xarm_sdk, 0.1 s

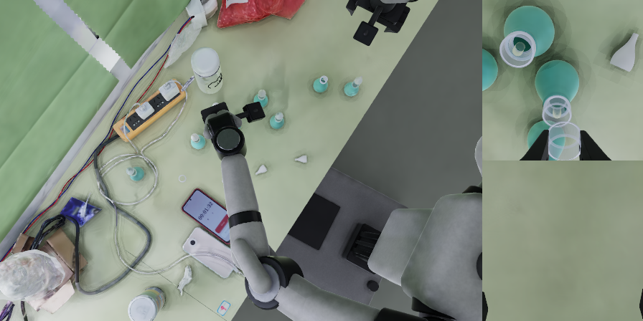R 293 -464 187, 0 0 -100, 100 -2 0, 89. L 499 -56 101, 0 0 -100, -75 66 0, 17. Camera 362 101 1157, 6 -11 -99, -89 -46 0
right.set_servo_cartesian([293.2, -464.0, 186.9, -179.7, 0.1, 89.0])
right.set_gripper_position(842)
left.set_servo_cartesian([499.1, -55.5, 100.8, 179.8, -0.1, -131.0])
left.set_gripper_position(165)

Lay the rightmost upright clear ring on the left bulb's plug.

right.set_servo_cartesian([292.9, -464.0, 187.0, -179.7, 0.1, 89.0])
left.set_servo_cartesian([500.1, -57.3, 98.9, 180.2, -0.2, -131.0])
left.set_gripper_position(97)
